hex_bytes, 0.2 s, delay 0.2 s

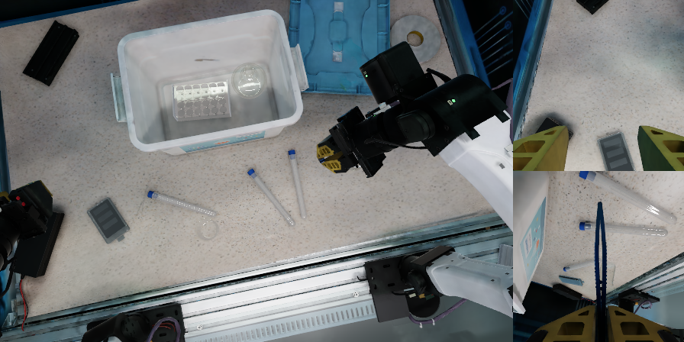R 125 574 113, -54 83 -14, 54 21 -81, 4. L -377 529 44, -22 74 63, 94 0 33, 44. Camera 761, 0 99 15, 100 0 0

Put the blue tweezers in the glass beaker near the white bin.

90583770B8B674E98AFFF80080080080080080085E
